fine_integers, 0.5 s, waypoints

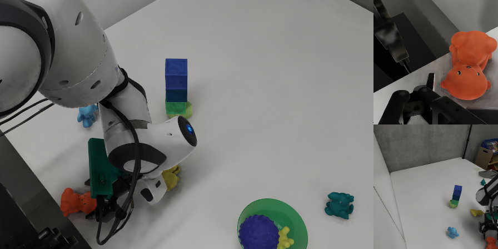R 319 133 23, -63 38 -67, 55 84 -5, 85. Camera 283 -246 831, 38 38 -84, 71 -70 0
31851,13275,2285,-6865,-22197,-2396,8543

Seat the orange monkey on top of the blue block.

31461,13271,1829,-6797,-22486,-2452,8509
